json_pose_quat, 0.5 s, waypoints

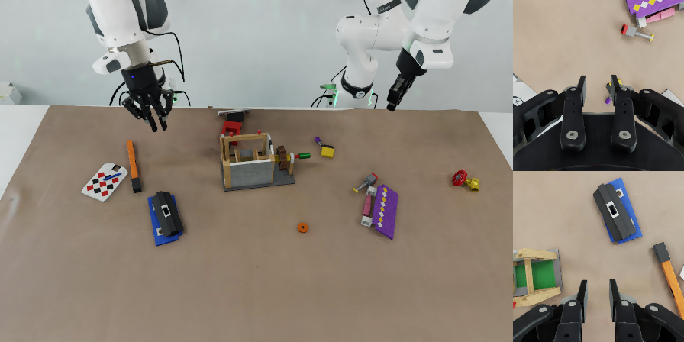R 441 -264 211, 35 22 -91, 0 -97 -23, 25. L 387 370 252, 0 0 -100, 76 -64 0, 33. Camera 1073 -34 853, -60 3 -80, 2 100 3
{"right": {"position": [0.441, -0.264, 0.211], "rotation": [0.114, -0.978, 0.020, -0.175], "gripper": 0.025}, "left": {"position": [0.387, 0.370, 0.252], "rotation": [0.002, 0.907, 0.421, -0.001], "gripper": 0.033}}

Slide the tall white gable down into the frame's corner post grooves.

{"right": {"position": [0.456, -0.360, 0.182], "rotation": [0.128, -0.965, 0.218, -0.065], "gripper": 0.024}, "left": {"rotation": [0.003, 0.907, 0.422, -0.001]}}
